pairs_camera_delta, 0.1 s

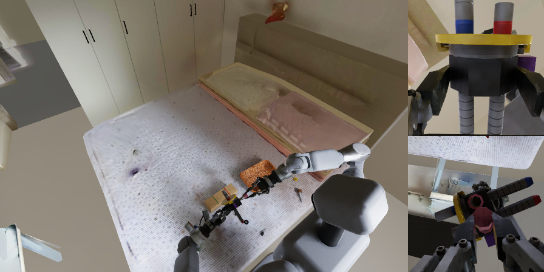R 214 305 1091, -79 58 21, 50 80 -33, 20. L 137 354 1086, 74 -67 10, 5 -9 -99, 64. Camera 1495, 0 -69 -73

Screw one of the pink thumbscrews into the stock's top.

R: position x=+0 y=+1 z=+2 rotation rx=+0.2 ry=+0.5 rz=+0.0 grip=-19 | L: position x=+2 y=+0 z=+0 rotation rx=+0.0 ry=+0.2 rz=+0.1 grip=-20
